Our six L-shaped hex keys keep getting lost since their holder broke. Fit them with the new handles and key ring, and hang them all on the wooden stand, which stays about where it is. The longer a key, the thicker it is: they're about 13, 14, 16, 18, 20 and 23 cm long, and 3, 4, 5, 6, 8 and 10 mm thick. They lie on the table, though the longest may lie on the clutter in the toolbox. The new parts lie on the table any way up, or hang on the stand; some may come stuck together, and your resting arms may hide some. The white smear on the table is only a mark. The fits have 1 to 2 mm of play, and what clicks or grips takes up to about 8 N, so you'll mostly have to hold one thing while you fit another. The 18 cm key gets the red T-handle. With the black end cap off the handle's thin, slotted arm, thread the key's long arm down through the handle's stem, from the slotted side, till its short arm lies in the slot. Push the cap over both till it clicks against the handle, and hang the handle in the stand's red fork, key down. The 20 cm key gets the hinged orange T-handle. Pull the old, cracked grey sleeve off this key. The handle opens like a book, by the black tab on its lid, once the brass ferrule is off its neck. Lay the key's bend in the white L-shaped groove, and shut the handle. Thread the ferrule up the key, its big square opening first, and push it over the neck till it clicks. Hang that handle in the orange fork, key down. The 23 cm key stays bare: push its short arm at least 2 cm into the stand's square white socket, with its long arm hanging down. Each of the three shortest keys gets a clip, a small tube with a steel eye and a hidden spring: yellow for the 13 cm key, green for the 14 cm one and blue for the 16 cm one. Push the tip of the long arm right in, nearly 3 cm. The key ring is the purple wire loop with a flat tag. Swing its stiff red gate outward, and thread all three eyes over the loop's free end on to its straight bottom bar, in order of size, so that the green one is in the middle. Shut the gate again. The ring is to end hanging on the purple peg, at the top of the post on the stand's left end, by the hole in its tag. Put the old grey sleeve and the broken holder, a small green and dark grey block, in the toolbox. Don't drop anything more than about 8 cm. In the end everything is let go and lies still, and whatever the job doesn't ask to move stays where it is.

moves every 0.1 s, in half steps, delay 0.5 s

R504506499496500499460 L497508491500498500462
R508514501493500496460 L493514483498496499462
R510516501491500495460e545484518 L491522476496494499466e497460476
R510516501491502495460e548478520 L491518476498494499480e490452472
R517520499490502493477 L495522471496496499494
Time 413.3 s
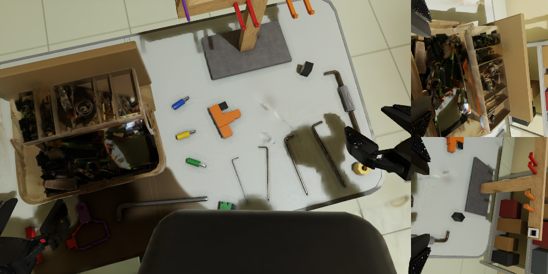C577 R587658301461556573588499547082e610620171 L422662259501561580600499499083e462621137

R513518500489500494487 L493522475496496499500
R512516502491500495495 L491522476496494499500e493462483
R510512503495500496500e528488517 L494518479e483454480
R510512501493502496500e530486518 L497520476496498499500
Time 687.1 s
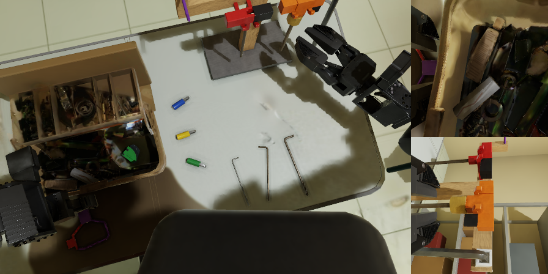C577 R562660349428500569569501572022e637601265 L428696249499600502592500540046e391586190

L503514499
L503514499
L503512497
L503510499
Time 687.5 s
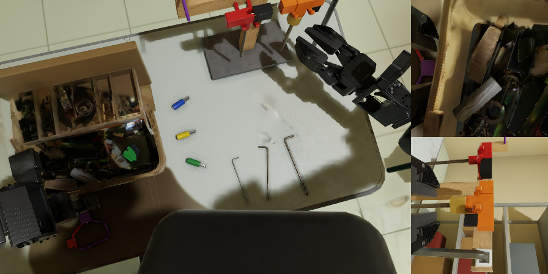C577 R562660349428500569569501572022e637601265 L428698249499600502592500540046e391587190

L503512499
L503512499
L503512497
L503508497
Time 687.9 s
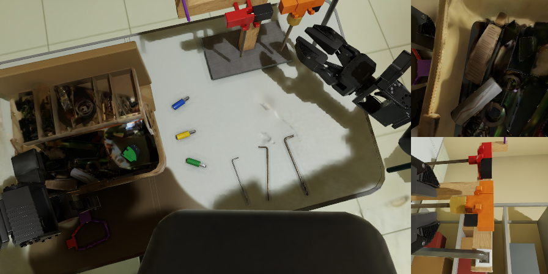C577 R562660349428500569569501572022e637601265 L428700249499600502592500540046e391588191

L503506497500500500460
L503504499500500500460
L503502499500500500463
L505500497500500500475
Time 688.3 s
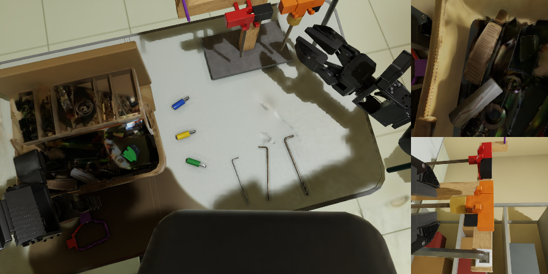C577 R562660349428500569569501572022e637601265 L428702249499600502592500540046e391589191

L503500497500500500475
L503500497500500500475
hold
hold
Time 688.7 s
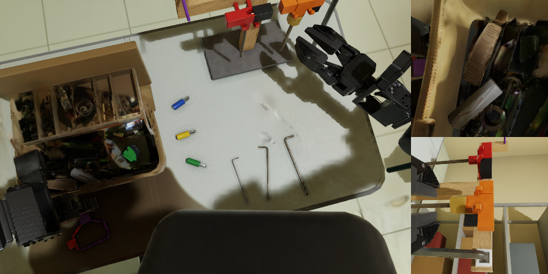C577 R562660349428500569569501572022e637601265 L428702249499600503592500540026e391589191

hold
hold
hold
hold
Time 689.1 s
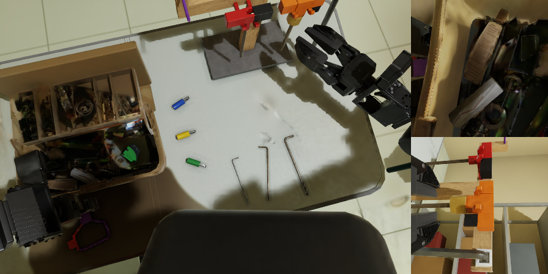C577 R562660349428500569569501572022e637601265 L429702249499600503592500540026e391589191

hold
R494496492499502497524 L500492500
R486492483495504496524 L500484500
R483488480493504496519 L502478501
R482488477493504496508 L503476503
R483488480493504496500 L503478503
R482490477493504496500 L503478505
R483488480495506496500 L501478503
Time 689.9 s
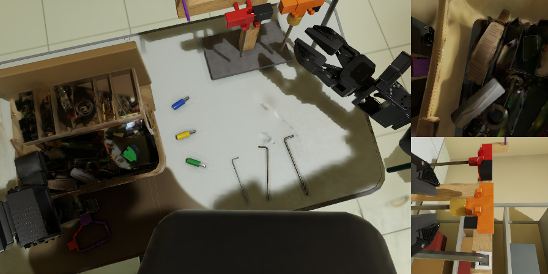C577 R561659348429501570570500571033e638600264 L429702249499600502591500540026e391588191

R483488480495506496500 L508476502505502497490
R483488482493504496500 L514474502506502495490
R483488482493504496500 L515472500506502495490
R480484483495504496500 L516472503508502496490
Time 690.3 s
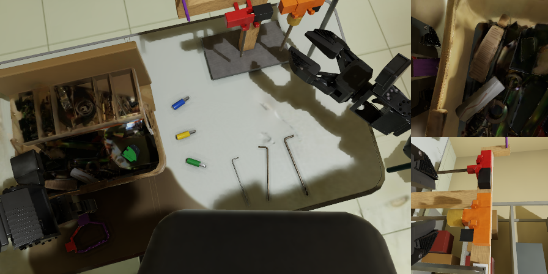C577 R557657343431507572572501569046e641595260 L429698248498600502591500540026e391586190

R480486483495504496500 L516472501508504496490
R482486484493506496500 L516474501506504495490
R483486482494506494500 L515474500505502497490
R481484486495504496500 L516472503508502496490
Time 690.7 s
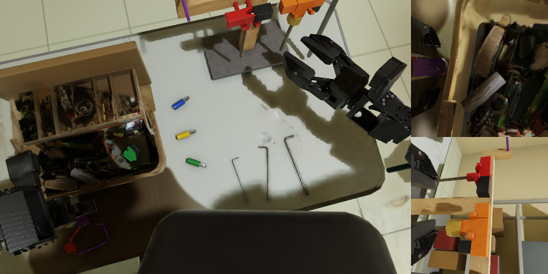C577 R554656339434513574575502567046e643592257 L431693248500600505592498539026e391582188

R482484492495504496500 L517472505508504496490
R485486495495506496500 L513474506507504498490
R483484495495504496500 L517472507508504496490
R483486493494504494500 L515472507509504497490
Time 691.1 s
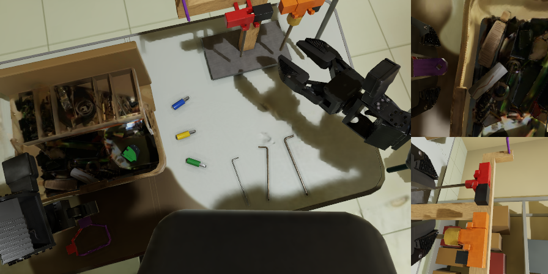C577 R551654336437519576577502564046e645590254 L434688248503600509593494537026e391577185

R485486495495504494500 L515472507509504499490
R483484493495504496500 L515474505507504498490
R487488494495504496500 L513478506507504498490
R486486498497504497500 L508478513506504500490e505478497
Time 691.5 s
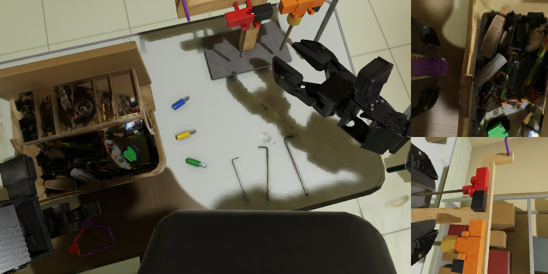C577 R547652334440524577579502561046e646588252 L438683248506599513593490535026e392573183

R485488500495504496500 L507476519508504501490e504482501
R482486498495504494500 L509476518508504501490
R484484499495504494500 L508476519510504501490
R482484498495504496500 L507474523510506501490
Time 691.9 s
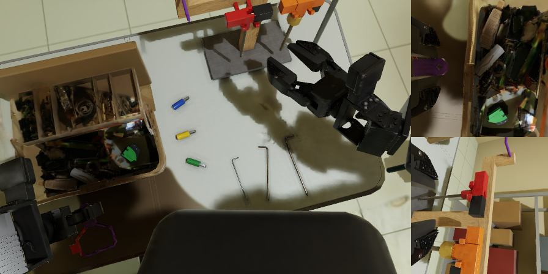C577 R544650332444529577581502559046e646587252 L441678249508598518594486532026e393569181

R484484499495504496500 L506474521510506501490
R482486498495504494500 L506474521510506501490
R485486500497502495500 L507478519508504501490
R490490499 L503480522508504502490
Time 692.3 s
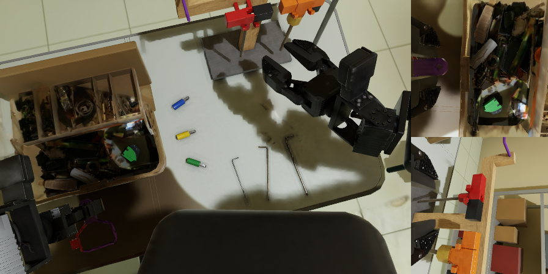C577 R542648332447534578583501556046e646586254 L442674251508597523595485528026e394566180

R499496502 L503480524508504502490
L504478527508506502490
L505478525508506502490
L504478527510506503490
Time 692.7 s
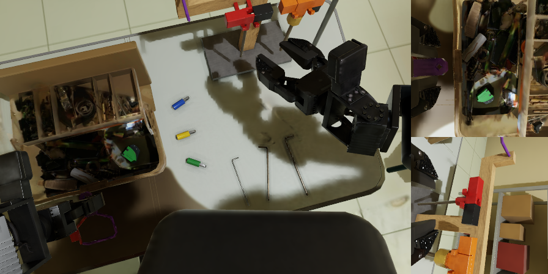C577 R539646332451539578585501553046e645586256 L443669255509595528596484524026e395564179

L504478527510506503490
L504478527510506503490
L503482522508504502490
L503484524508504502490
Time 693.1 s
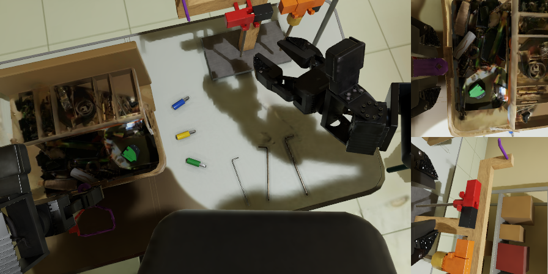C577 R538645331451540578585500553046e644586257 L444665259508594533597485520026e395564179

L504482527508506502490
L501480530509506505490
L501480530509506505490
L501480530510506503490
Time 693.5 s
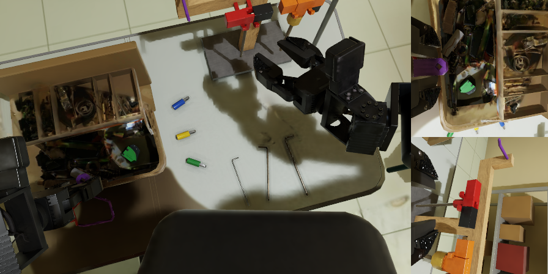C577 R538645331451540578585500553046e644586257 L444661264507592538598486516026e394565179

L501480530510504503490
L501480530509504505490
L502484526507504504490
L502484526508504502490
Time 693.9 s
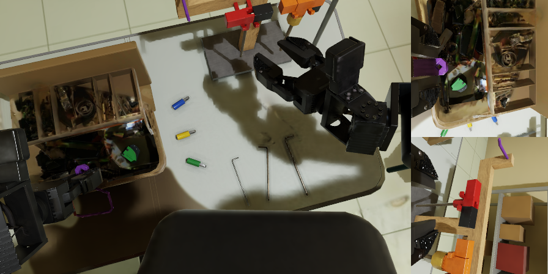C577 R538645332451540578585500553046e644586257 L444658268506591542599488512026e394566180

L504484527510504503490
L505482529511504504490
L507482530510504503490
L507480530510504503490
